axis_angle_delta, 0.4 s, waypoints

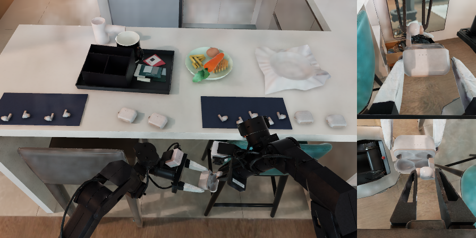R 359 -103 42, 11 53 -84, 98 -19 1, 23. L 357 -53 8, -21 -98 -2, -98 21 0, 59. Camera 5 15 751, 61 2 -79, 6 -100 2

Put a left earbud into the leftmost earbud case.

right position: 0.4 0.7 -1.4; rotation: -0.25 0.82 -0.52 0.4; gripper: 0.0
left position: 0.0 0.0 0.2; rotation: -0.34 -0.94 -0.02 0.3; gripper: 1.9
